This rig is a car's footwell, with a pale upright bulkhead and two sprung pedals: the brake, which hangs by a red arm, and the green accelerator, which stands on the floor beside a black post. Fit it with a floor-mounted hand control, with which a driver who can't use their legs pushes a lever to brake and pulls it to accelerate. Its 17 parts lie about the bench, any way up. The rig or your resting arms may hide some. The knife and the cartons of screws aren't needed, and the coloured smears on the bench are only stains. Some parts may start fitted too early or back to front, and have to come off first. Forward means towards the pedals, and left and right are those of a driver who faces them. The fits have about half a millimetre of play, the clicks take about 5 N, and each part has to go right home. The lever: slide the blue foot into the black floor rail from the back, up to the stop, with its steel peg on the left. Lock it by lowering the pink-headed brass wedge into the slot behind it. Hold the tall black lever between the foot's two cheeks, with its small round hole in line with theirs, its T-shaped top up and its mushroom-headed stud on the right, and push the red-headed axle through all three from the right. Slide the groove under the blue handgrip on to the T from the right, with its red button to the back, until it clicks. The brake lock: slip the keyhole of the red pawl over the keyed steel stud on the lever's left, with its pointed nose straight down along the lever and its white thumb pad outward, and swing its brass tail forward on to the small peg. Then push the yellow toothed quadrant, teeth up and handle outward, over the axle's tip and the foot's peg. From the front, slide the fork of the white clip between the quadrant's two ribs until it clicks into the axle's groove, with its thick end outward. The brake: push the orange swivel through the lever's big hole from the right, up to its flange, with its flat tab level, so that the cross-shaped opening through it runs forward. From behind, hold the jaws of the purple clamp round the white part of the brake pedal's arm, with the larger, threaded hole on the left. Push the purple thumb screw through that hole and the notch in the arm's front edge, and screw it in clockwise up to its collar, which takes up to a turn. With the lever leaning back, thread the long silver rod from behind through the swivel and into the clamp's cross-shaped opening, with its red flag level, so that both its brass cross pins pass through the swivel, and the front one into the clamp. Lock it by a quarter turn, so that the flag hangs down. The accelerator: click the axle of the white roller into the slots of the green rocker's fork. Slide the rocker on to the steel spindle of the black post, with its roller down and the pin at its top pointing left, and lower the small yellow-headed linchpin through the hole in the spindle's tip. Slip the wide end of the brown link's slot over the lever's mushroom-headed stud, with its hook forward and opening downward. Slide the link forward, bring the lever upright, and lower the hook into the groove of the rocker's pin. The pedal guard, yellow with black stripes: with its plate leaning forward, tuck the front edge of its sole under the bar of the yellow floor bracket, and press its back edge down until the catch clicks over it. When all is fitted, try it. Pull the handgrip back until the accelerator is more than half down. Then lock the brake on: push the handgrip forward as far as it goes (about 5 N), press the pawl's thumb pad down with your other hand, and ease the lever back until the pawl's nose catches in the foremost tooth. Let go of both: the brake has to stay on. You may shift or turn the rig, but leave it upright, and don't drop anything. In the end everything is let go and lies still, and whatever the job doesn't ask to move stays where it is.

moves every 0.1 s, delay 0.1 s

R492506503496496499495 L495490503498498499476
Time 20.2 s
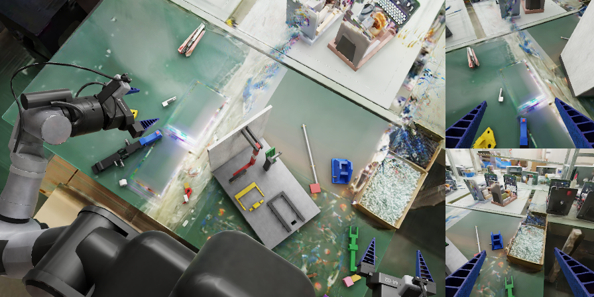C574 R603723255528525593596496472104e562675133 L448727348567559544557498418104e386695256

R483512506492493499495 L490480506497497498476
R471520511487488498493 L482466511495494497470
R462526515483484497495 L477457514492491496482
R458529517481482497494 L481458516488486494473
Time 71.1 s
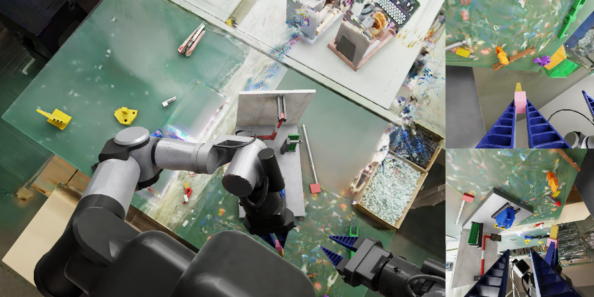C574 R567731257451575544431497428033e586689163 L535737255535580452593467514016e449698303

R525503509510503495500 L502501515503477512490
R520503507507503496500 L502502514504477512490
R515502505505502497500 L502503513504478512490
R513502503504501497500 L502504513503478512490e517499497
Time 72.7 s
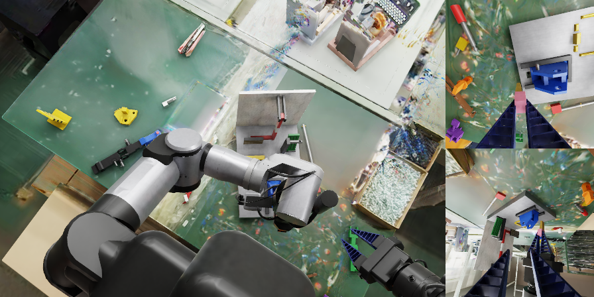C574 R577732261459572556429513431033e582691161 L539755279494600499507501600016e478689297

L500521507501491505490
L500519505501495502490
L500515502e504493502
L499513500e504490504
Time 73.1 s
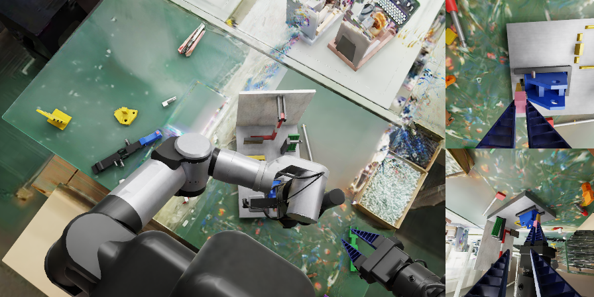C574 R577732261459572556429513431033e582691161 L539763279489599498498502600016e481688295

L500506505
L499502502
hold
hold
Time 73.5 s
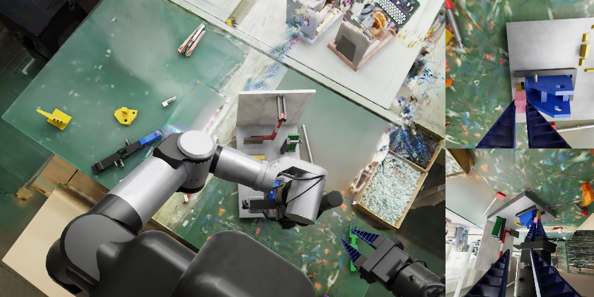C574 R577732261459572556429513431033e582691161 L539765281489599499497500600016e482685296

hold
L500499502
L501499502
L501499502
L501499502501500499490e501492505
Le500492505
L500499503
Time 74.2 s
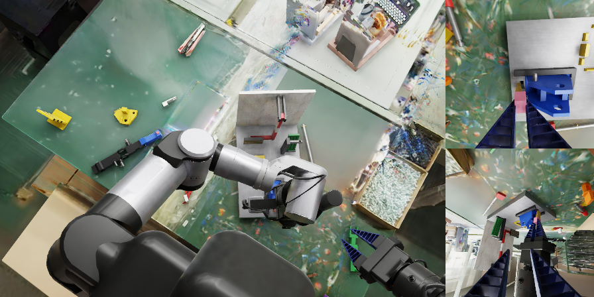C574 R577732261459572556429513431033e582691161 L540765281490599500497500600016e482684297

hold
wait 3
L500500500502500500490
L500500500505500500490
L500500500505501500490
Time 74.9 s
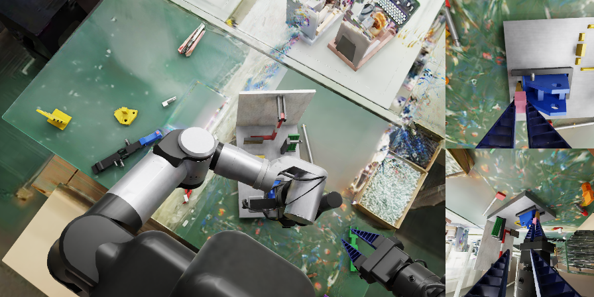C574 R577732261459572556429513431033e582691161 L540765282490599504496496600016e482683297

L500500498504501500490
hold
Le502494502
Le501494502
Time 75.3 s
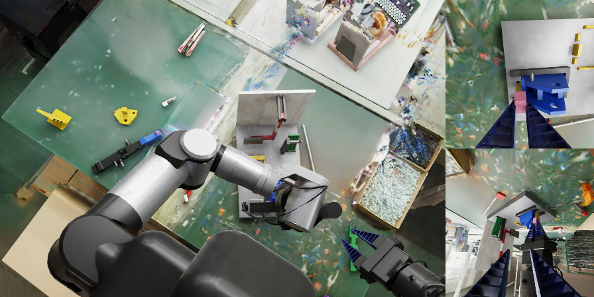C574 R577732261459572556429513431033e582691161 L540765281490599507497493600016e483683297

L500500502
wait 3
L500501501
L500503501
L500504500
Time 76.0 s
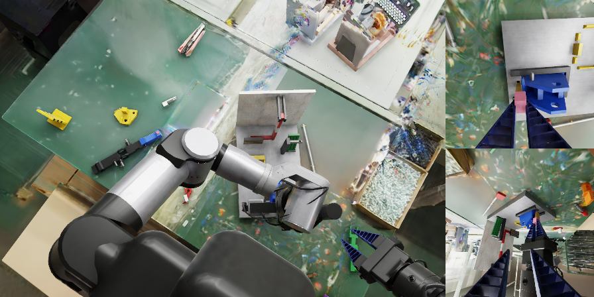C574 R577732261459572556429513431033e582691161 L540765282490599507497492600016e484682297

L500505499
L500505499
L500504499e501496501
L500504498e502496501
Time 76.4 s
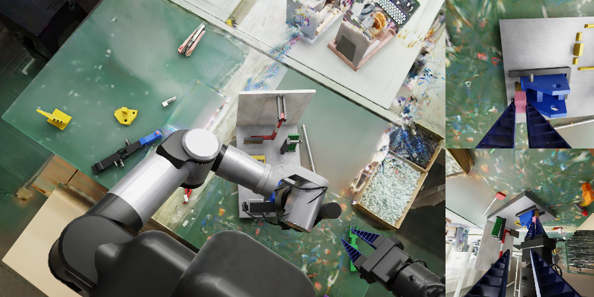C574 R577732261459572556429513431033e582691161 L540767281490599507497493600016e484682297

L500502501
L499503500
L501502500
L502501500
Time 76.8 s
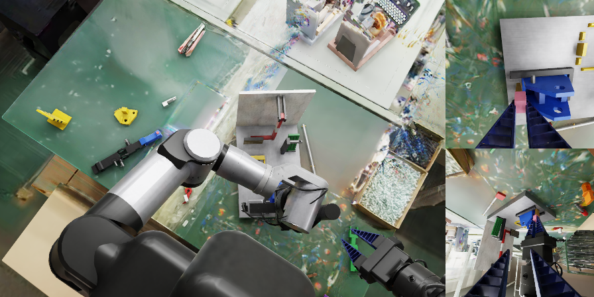C574 R577732261459572556429513431033e582691161 L540768282490599507497492600016e484682297

L502501500
L502501499
L502501499500500498490
L502501499
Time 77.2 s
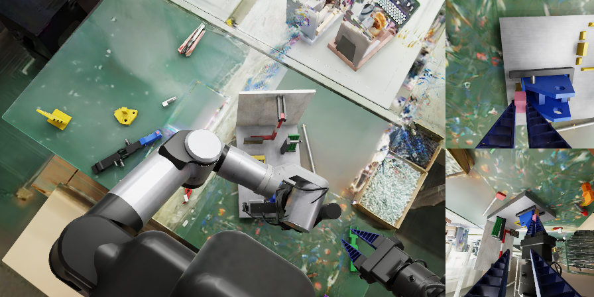C574 R577732261459572556429513431033e582691161 L540768282490599507497492600016e484681297

L501501499500500495490e493496508
L500501499500500493490e487497512
L499500499501501492490
L498501498501501492490
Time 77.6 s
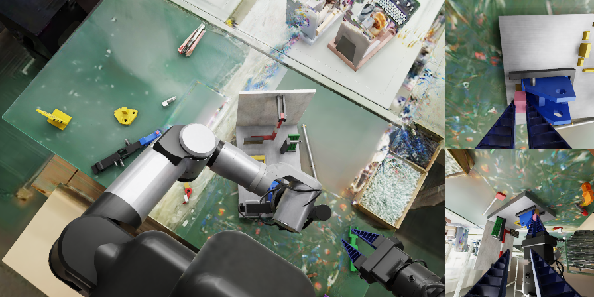C574 R577732261459572556429513431033e582691161 L539769282498600508496492600016e480681301

L499501499500501495490
hold
hold
hold
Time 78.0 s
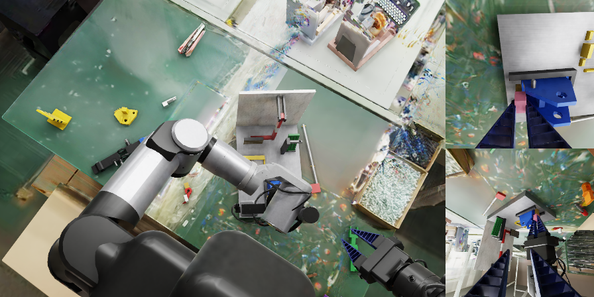C574 R577732261459572556429513431033e582691161 L539769282503600508496492600016e477682302

hold
L500504499
L500507499
L501507499499500501490
L501504499
L500504500
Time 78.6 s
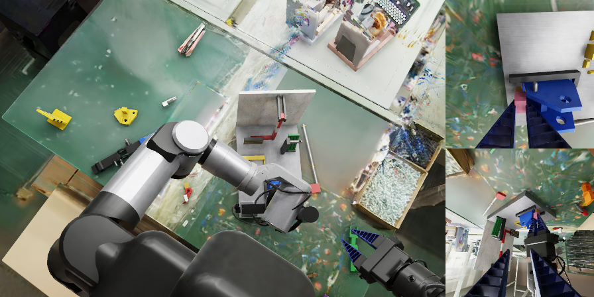C574 R577732261459572556429513431033e582691161 L539771282502600507496493600016e477683302

L500505499
L500505499
L500505500
L500506500
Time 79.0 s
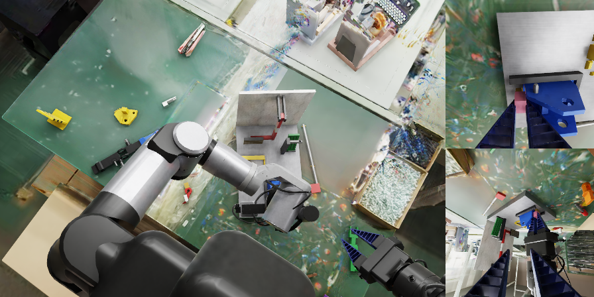C574 R577732261459572556429513431033e582691161 L539772282502600507496493600016e477683302

L500505499
L500504499
L500504499
L500504499
L500504499
L500504499
L500503499
L500503499
L500503499
L500503499
L500503499
L500503499
L500503499
L500505499
L500506499499500499490
L500506499
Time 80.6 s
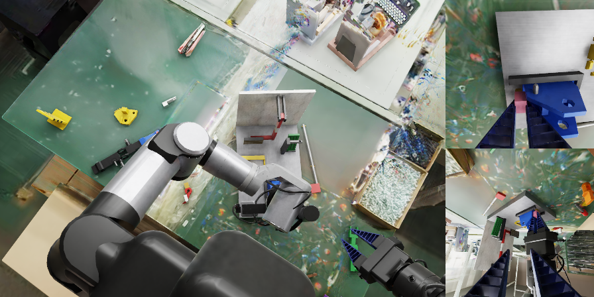C574 R577732261459572556429513431033e582691161 L539773282502600507496493600016e477684301

L500505499
L500504498
L499504498
L499504498
L500503498
L500503498
L499504498
L499504498
L500503498
L500503498
L499504498
L499504498
L500500499
L500497499
L500494499
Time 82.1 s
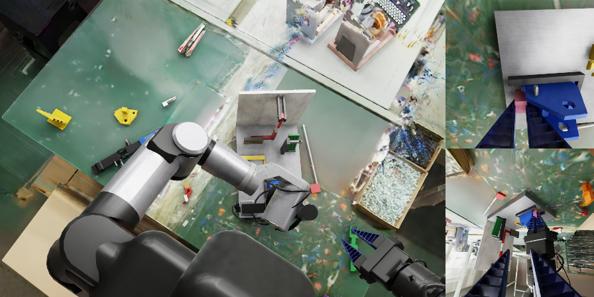C574 R577732261459572556429513431033e582691161 L539773282503600507496494600016e477684302

L500491500
L500490500
L500491501
L500491500
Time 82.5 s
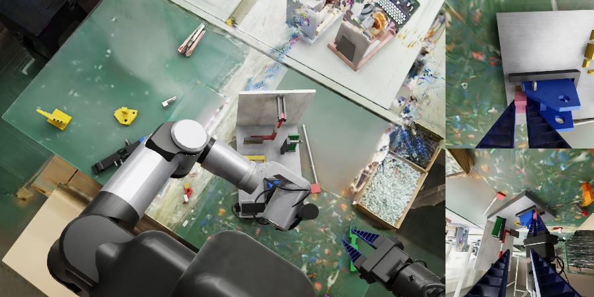C574 R577732261459572556429513431033e582691161 L539770282503600506496494600016e477682303

L500490500
L500490500
L500491501
L500491501
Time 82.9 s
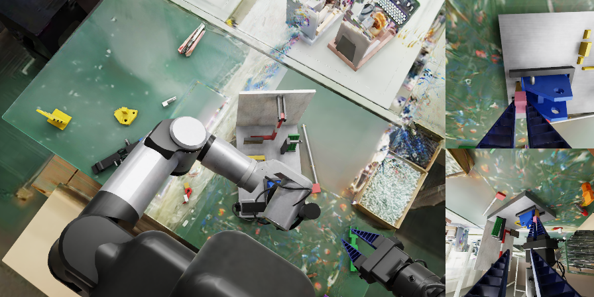C574 R577732261459572556429513431033e582691161 L540766282503600506496494600016e477681304

L500491500
L500494500
L499498500
hold
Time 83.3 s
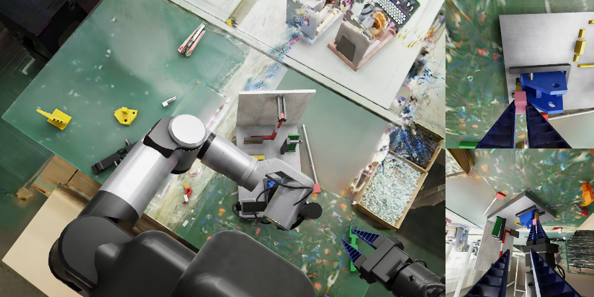C574 R577732261459572556429513431033e582691160 L540764282503600506496494600016e476679304

hold
hold
R494491499505502500500 L502488499498499498490
R487482499510504500500 L505476498495497495490
R479473497515506500500 L513464496488494489490
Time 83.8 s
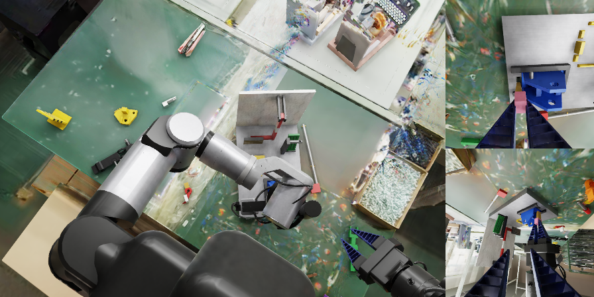C574 R575729261461568562427518434033e577693156 L540759282506600503494498600016e473678307

R475467496519507500500 L518458493482491484490
R477473497516506500500 L519457494480489482490
R483482500511505500500 L519458492479489482490e464514507
R489490503507503500500 L518458492479490483490e467518502
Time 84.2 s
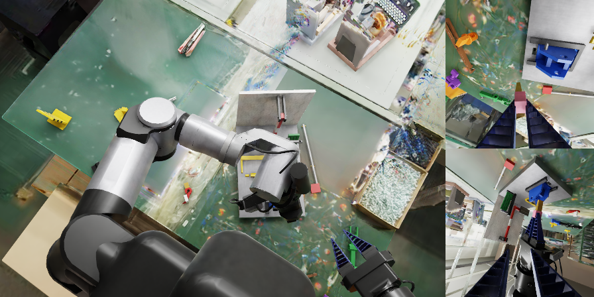C574 R566718260467552579421532447033e563697148 L548741279531592478483529594016e461678312

R493496504504501500500 L518458493479490482490
R494499506 L516464495483491485490
R493501507502501500500 L512472495486492488490
R493501508 L509478496489494491490
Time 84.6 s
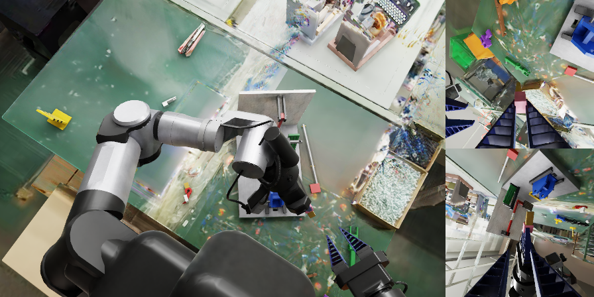C574 R564717263469548582420534450033e559699147 L555726276553575461481556581016e451684312

R493503508 L506484498492496493490
R496501506 L506487498494497494490
R498500502 L504491498495497496490
L502495499497499498490
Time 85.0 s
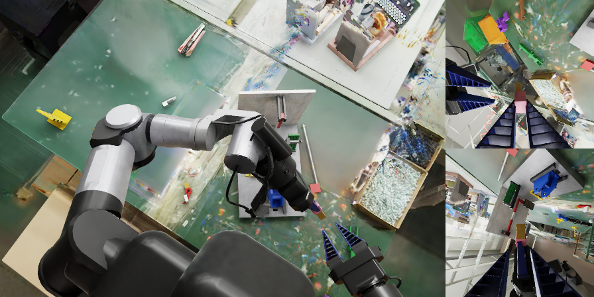C574 R562718265469548582420534450033e558700148 L557721275561566457481565574016e447687311

hold
hold
hold
hold
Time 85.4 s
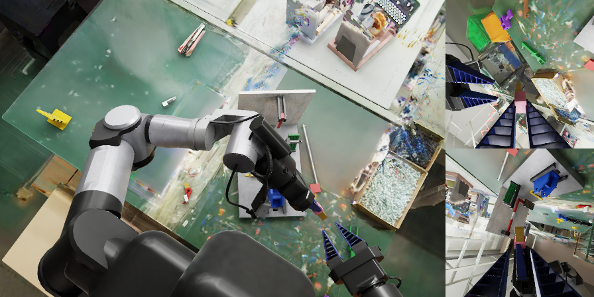C574 R562718265469548582420534450033e558701149 L557720275561566456482566573016e447687311

R496504508
R494507515
R495505512
R496505509
R496506509
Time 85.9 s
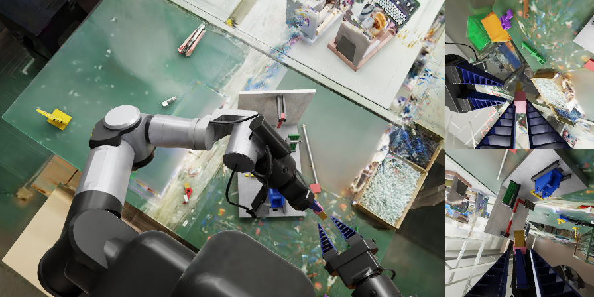C574 R560720269469548582420534450033e559703151 L557720275561566456482566573016e447687311

R496505509
R498502505
R499502504
R499503505
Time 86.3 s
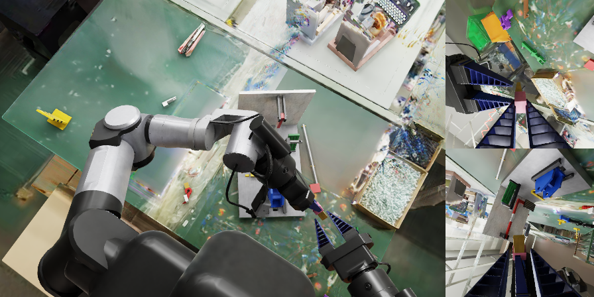C574 R559722272469548582420534450033e559704153 L557720275561566456482566573016e447687311

R498503506
R499502504
R499502504
R499503505
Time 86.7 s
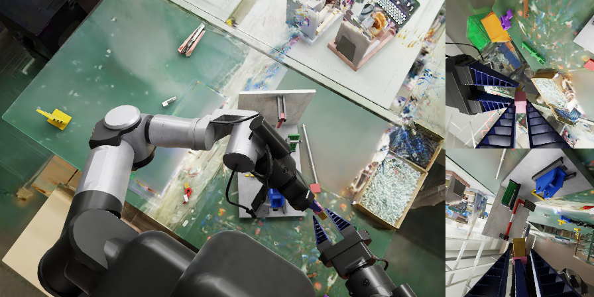C574 R558723274469548582420534450033e559705155 L557720275561566456482566573016e447687311

R499502503500501500466
R500501501500501500466
R500500500500500500480
R500500500500500500485
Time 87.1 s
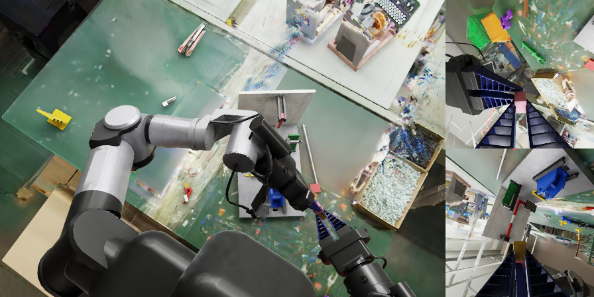C574 R558723275470548583420534451016e559705155 L557720275561566456482566573016e447687311

R500500500500500500485
R500500500500500500485
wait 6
L500500500500500500514
L500500500500500500513
L500500500500500500510
hold
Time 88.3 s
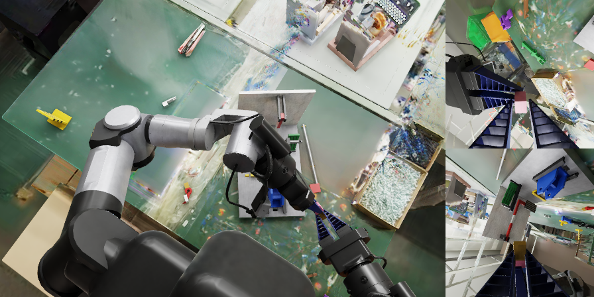C574 R558723275470548583420534451016e559705155 L557720275561566456482566573027e447687311

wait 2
L498498501
L496496503
L494495505
L493494506
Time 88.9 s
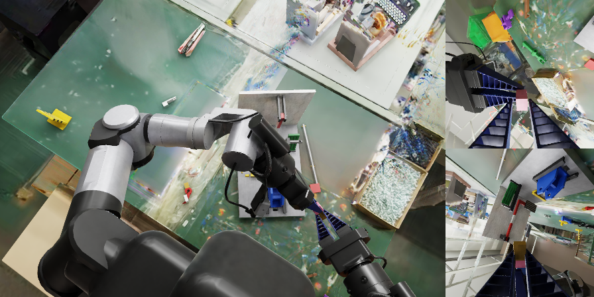C574 R558723275470548583420534451016e559705155 L556719276562565456482566573027e446686311

L491491507
L489489508
L488489509
L488489509
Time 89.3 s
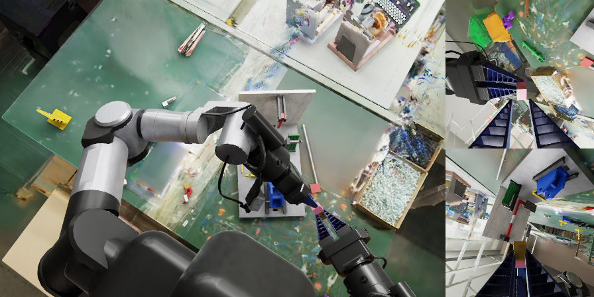C574 R558723275470548583420534451016e559705155 L552714279562565456482566573027e443684312

R494503494497498504490 L491495504503504497500
R489507488494497508490 L494500499506509494500
R483512480490495514490 L493504495508514491500
R478516474488493518490 L492504495510518488500
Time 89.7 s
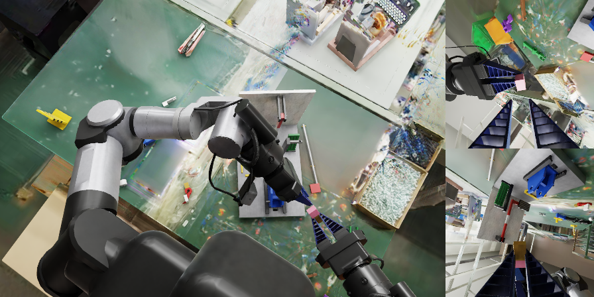C574 R553725270460549577419520445016e560704154 L549713278561563452499561579027e439685312

R476518471486492519490 L492505495511519487505
R475518469485492521490 L492505494511519486505
R475517471486492520490 L491505493511520486500
R476517472486493519490 L491505493511520487500
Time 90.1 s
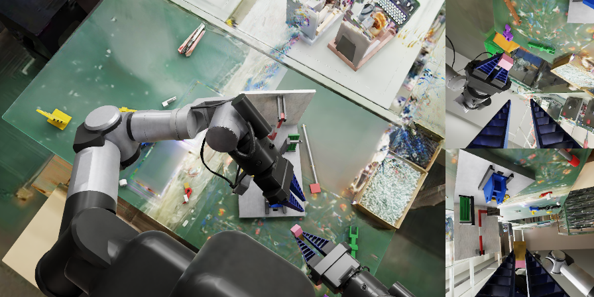C574 R542732258437547561426485435016e562702154 L545715275559559444536543583031e438688310

R481514477488494516490 L492504493511520487500
R484511481490495513490 L492504493511521486500
R488508486493496510490 L491505493511520486500e507509495
R491506489495497508490 L491505493511520486500
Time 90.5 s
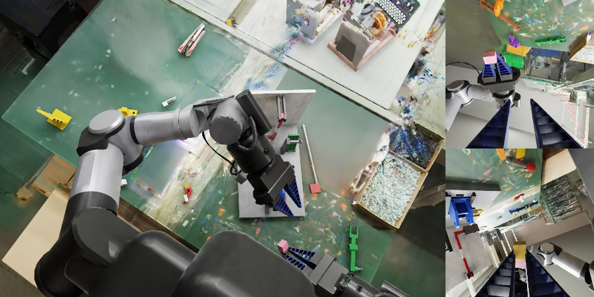C574 R535737250424541550436461433016e563703154 L542716272552557437567518572031e440691309

R493505492496498506490 L491504493511520486500
R494504493497498504490 L492504494511520486500
R496501496498499502490 L492503493512521486500
L492503493512521486500
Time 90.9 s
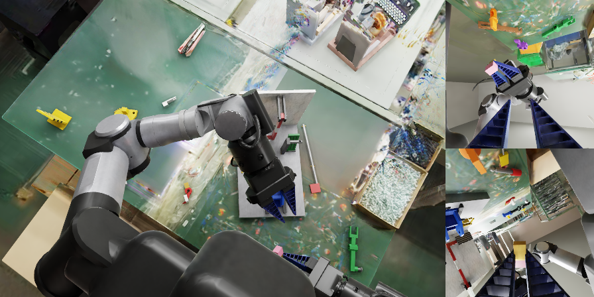C574 R533738248420538546440455434016e563703155 L538718269544557431587490548031e443692308

L492504492512521486500
L491505492512520487500
L491504493512520486500
L492504493512521486500
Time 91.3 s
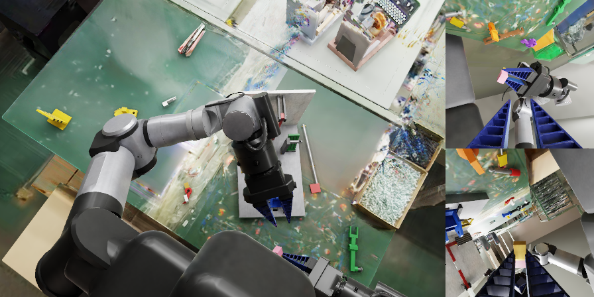C574 R533738248420538546440455434016e563703155 L534720265536560429592464516031e447692308

L492505493512521487500
L492505493512520487500
L493505493510517489500
L494505492508514491500
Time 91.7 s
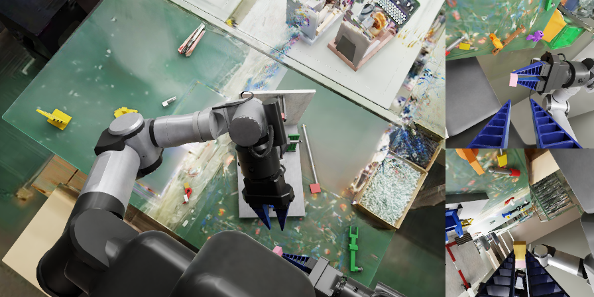C574 R533738247420538546440455434016e563703155 L531722263528566430583447483031e450691308

L498509490506510494500
L501512487504506496500
L502510488502503498500
L502509491
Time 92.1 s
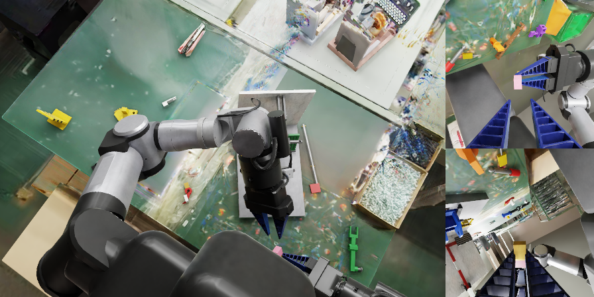C574 R533738247420538546440455434016e563703155 L530725258525568431577443472031e452692307

L501505495
L500502498
hold
hold
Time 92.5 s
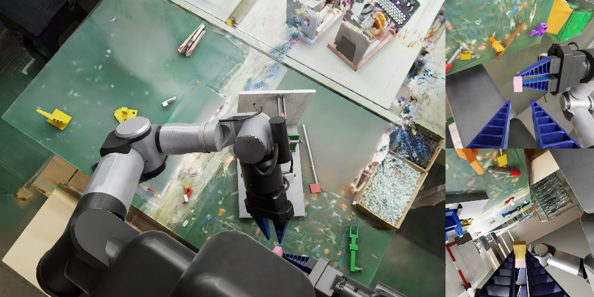C574 R533738247420538546440455434016e563703155 L531726257525568431577443471031e452693306

hold
L502509495500501500500
L504514490
L502511491
L502509493
L502509493
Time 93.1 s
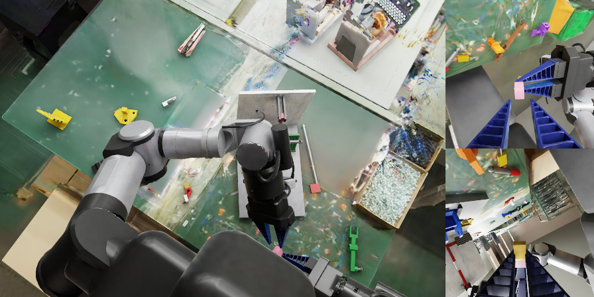C574 R533738247420538546440455434016e563703155 L532731253525568431577443471031e453695304

L501509492
L501505496
L501504496
L501504496
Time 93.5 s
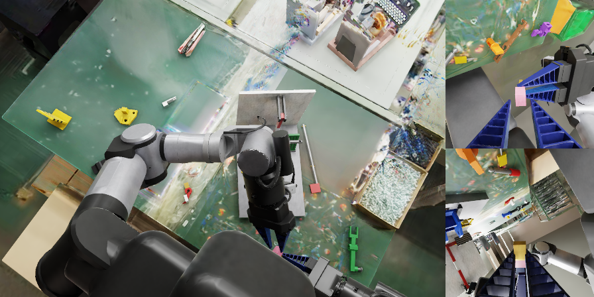C574 R533738247420538546440455434016e563703155 L533733251524568431577443471031e454697303

L501504496
L501504497
L501504497
L501504497
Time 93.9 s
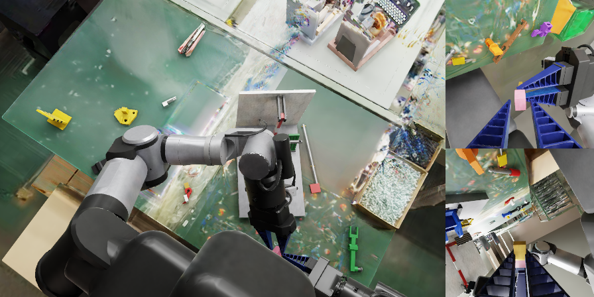C574 R533738247420538546440455434016e563703155 L533735250524568431577443471031e454697302

L501503497
L500502498500501500468
L500501500500501500468
L500501500500500500483
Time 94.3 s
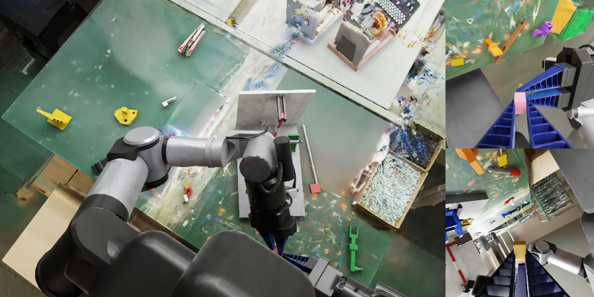C574 R533738247420538546440455434016e563703155 L534736249524568431577443471016e455698302

L500500500500500500485
L500500500500500500485
L500500500500500500485
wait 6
R500500500500500500514
R500500500500500500513
R500500500500500500510
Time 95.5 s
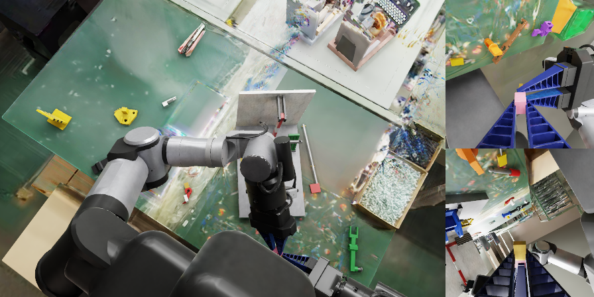C574 R533738247420538546440455434026e563703155 L534736249524568431577443471016e455698302

hold
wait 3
R503499499
R505498498
R508498496
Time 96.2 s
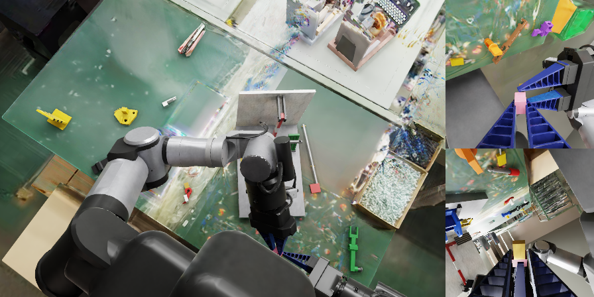C574 R533738247420538546440455434027e564702155 L534736249524568431577443471016e455698302

R510497495
R513496493
R515495492
R516494492
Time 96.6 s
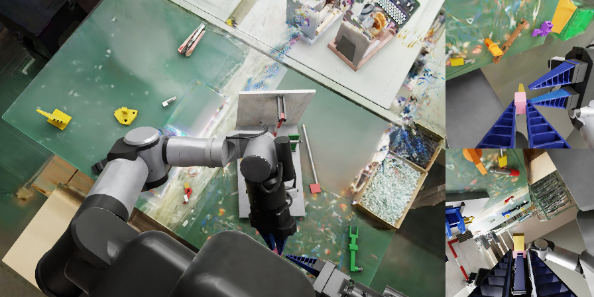C574 R538735244420538546441455434027e566701154 L534736249524568431577443471016e455698302

R516494492
R519497500501500494500 L500502503501495503490
R523500509503501489500 L501504506501490505490
R534498519506501482500 L501507510502484508490
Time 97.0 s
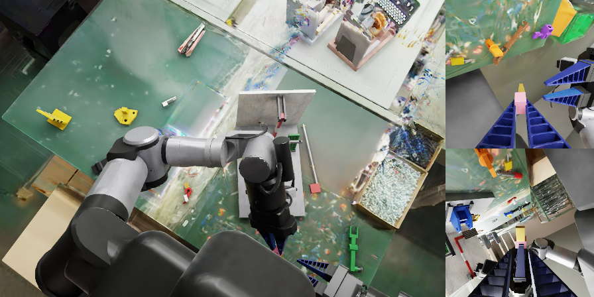C574 R545734244423543547437460433027e570698154 L534736250526569433581446476016e453698302

R542498523507500477500 L501509512503479511490
R546496526507500475500 L501509512503478512490
R545496525507500475500 L501509512503477512490
R538496521506500479500 L501509513503476512490
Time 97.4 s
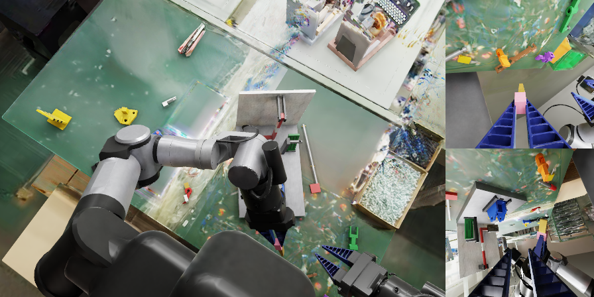C574 R564733254442563552428490431027e576695157 L535740256534578447593463504016e449698303

R531497518505500484500 L501508512503477512490
R524498513504500488500 L501508513503477513490
R519498510503500490500 L501509513503477513490e507504495
R515499508502500492500 L502508512504477512490e510506493
